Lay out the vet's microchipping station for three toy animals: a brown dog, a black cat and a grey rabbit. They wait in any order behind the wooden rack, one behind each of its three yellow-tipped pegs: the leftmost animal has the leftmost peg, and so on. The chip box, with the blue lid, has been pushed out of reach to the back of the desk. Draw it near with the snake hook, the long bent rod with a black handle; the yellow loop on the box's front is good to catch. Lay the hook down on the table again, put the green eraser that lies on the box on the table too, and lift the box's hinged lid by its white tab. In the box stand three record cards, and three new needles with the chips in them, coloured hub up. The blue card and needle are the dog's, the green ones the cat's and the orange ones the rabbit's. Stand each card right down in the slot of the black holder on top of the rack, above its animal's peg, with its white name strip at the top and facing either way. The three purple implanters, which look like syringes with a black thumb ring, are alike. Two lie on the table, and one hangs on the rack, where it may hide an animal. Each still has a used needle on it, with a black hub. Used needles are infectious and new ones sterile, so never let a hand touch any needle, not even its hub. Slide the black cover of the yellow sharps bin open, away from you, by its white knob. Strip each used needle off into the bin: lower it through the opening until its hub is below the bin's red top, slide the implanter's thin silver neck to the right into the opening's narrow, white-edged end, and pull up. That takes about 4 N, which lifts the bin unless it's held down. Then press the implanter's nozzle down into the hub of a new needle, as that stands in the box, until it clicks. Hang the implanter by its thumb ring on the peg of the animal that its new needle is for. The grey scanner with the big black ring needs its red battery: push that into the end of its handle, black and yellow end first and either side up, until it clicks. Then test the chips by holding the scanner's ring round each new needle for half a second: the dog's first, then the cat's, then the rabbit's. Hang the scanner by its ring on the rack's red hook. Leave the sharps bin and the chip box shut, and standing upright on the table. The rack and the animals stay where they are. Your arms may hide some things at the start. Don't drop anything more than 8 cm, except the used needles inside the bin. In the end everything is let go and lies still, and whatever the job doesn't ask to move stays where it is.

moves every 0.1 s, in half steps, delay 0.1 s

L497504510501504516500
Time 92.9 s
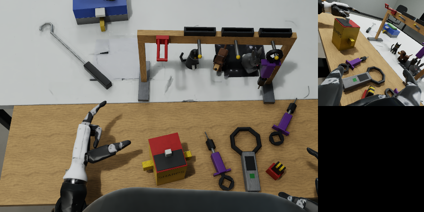C564 R574680299424528558548463580098e585699193 L475687331586486549449483584095e445711230

L493510519500508532500
L488508527501508540500
L484506529503508540500e457490543
L486506531503510540500e465488545
L484504531503508538500
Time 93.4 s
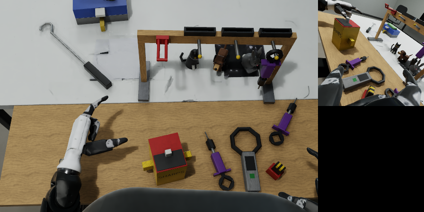C564 R574680299424528558548463580098e585699193 L473690336589512543462469587095e437709237

L486500533505508538500
L486500531507510540500
L486504533505510542494e475482546
L482502533505508542494e485484545
L486498535504508536493
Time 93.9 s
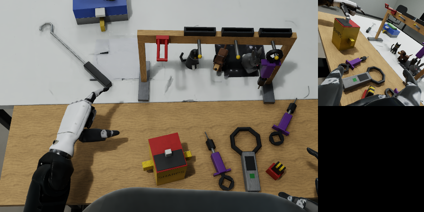C564 R574680299424528558548463580098e585699193 L470692343583541538481457588091e429705247

L490500533504510536500
L486502535505508540494
L484502535507508540495e483476545
L484500535507508540493e489478545
L486502535505508538500
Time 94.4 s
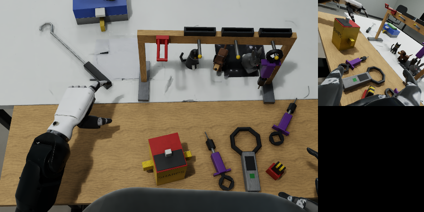C564 R574680299424528558548463580098e585699193 L467694350568564534503451587080e424700257

L486502535505508538494
L485502537507508540500
L483502537507508540494
L485502537505508540500
L485504537505508540494
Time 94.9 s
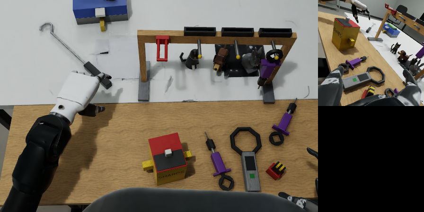C564 R574680299424528558548463580098e585699193 L465696358546582533525452584069e420693267

L485502537507508540500
L483504537507508540494
L483506537507506538500
L483508537507506538493
L487508537505506538500
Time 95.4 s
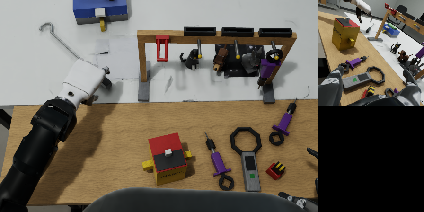C564 R574680299424528558548463580098e585699193 L461699366519592535545460580059e418686275

L489510537505508538494
L491510537507508538500
L489512537507506538494
L489514537507506538500
L489516537505506538500
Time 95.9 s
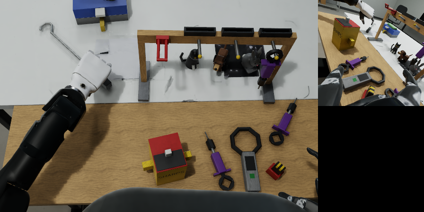C564 R574680299424528558548463580098e585699193 L457703374489591540560474576048e419680282

L490518535505506538500e510468533
L490518533504506536500e510470531
L488512533506504530500
L488508529506502524500
L495510520503502518500
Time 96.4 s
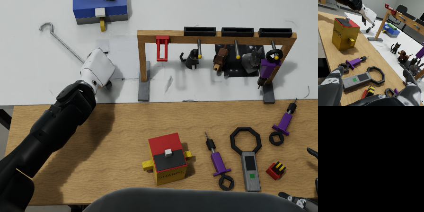C564 R574680299424528558548463580098e585699193 L454708381466583543568490573048e422675288

L499510514503504514500
L499508512503502512500
L497510512501502514500
L497510512501502512500e509486513
L497510512503502512500
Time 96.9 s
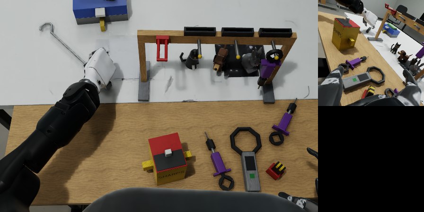C564 R574680299424528558548463580098e585699193 L453711383457578545570498571048e424673291

L497502508503500508500
L498500506
L502498502
hold
hold
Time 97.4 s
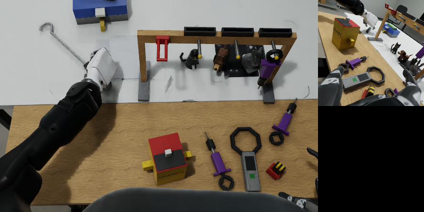C564 R574680299424528558548463580098e585699193 L453711384455576546570499571048e426672292

hold
L494508506
L491514509
L491516509
L492512507
L498506504
L498506506
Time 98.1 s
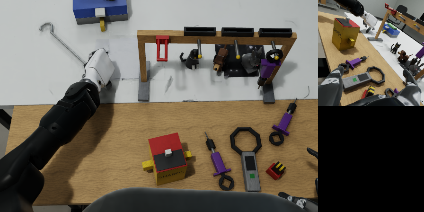C564 R574680299424528558548463580098e585699193 L450714386454576546570499571048e427672292

L496510506
L494512506
L496508504
L500504502500500500460
L502500502500500498460
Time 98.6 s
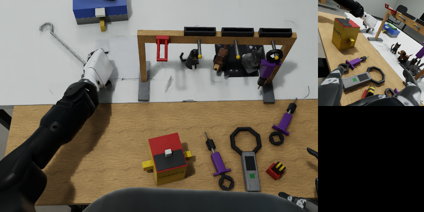C564 R574680299424528558548463580098e585699193 L449716387454576546570499571021e428672293

L502500502500502498482
L502500500500502500483
L500500500500500500483
L500500500500500500483
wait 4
L508478473498510498490
L516454445496520498490
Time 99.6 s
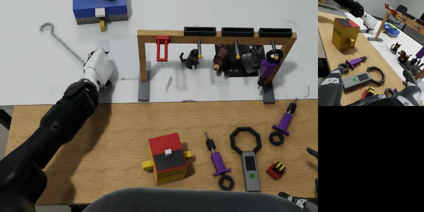C564 R574680299424528558548463580098e585699193 L451715386456577546572499569022e425672292

L518450435498528498490
L510458437500526500490
L510468441500524500490
L524474444500528500490e445466486
L534474447500532500490e453458493
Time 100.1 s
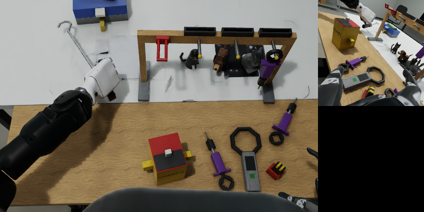C564 R574680299424528558548463580098e585699193 L459706371470579554587499550022e413669287

L527474462500526502490
L541474483504528500490
L559492488504536500490
L544500493504524500490e503474518
L529516512504516500490e514478523
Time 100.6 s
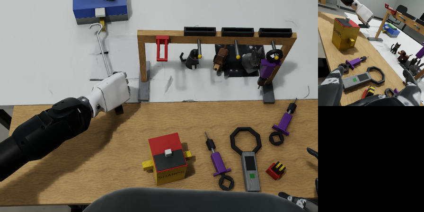C564 R574680299424528558548463580098e585699193 L470705363484578560597499526022e409664287

L520520531504516500490
L516522535504514502490
L522520527504512500490
L519512515502508500490
L509510511502506500490
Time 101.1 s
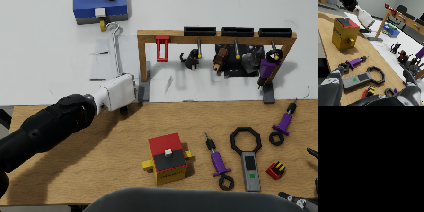C564 R574680299424528558548463580098e585699193 L473711369490577563599499516022e413662291

L501510512e509490511
L493510513e507488510
L495506514502502500490
L497500516504504498490
L497504514
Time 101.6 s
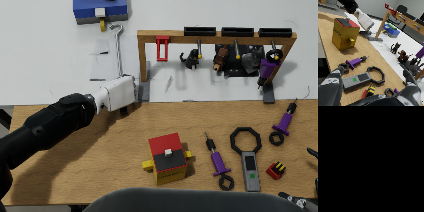C564 R574680299424528558548463580098e585699193 L473714371493577563599499513022e415662293

L497508510
L501504508502502500490
L502500504
L502498502
L502496502
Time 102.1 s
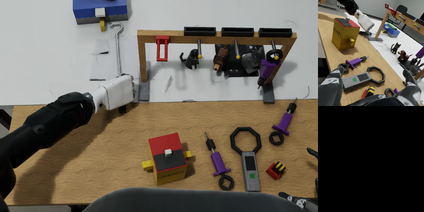C564 R574680299424528558548463580098e585699193 L472716372493577564599499512022e416662293

L504496502
L502496502
L502496502
L502496502
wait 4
L482498499
L468498500502500496490
L458498499
L462502499
L468508496
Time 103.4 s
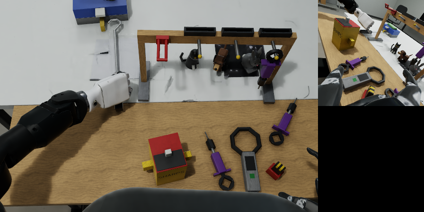C564 R574680299424528558548463580098e585699193 L468713373496575565599497511022e414662292

L476506494
L478506494
L476506494
L478504496500500498490
L478504496
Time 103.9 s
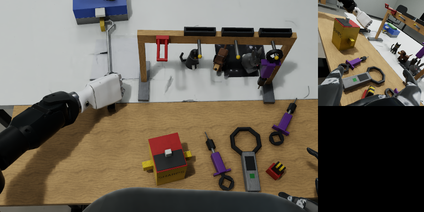C564 R574680299424528558548463580098e585699193 L464713372496575566599496510022e411661291

L480506495
L486506497
L492504497
L496504496
L494504498
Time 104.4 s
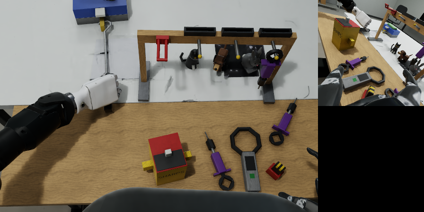C564 R574680299424528558548463580098e585699193 L462713372496575566599496510022e410661290

L494506498
L496504498
hold
hold
hold
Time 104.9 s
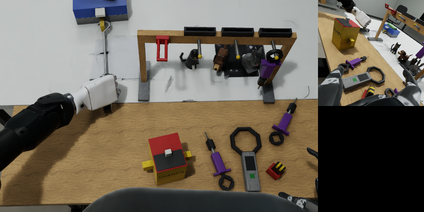C564 R574680299424528558548463580098e585699193 L462714372496576565599496511022e409661289

hold
L499500486
L496500472500502502490
L493502462
L487504459498504502490
L489504451
L486506445498504500490
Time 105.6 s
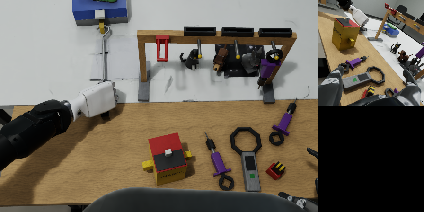C564 R574680299424528558548463580098e585699193 L461713364497575566600496509022e403660285

L485506431498506500490
L481508421498506500490
L480508415498506502490
L478510415498506502490
L481510429
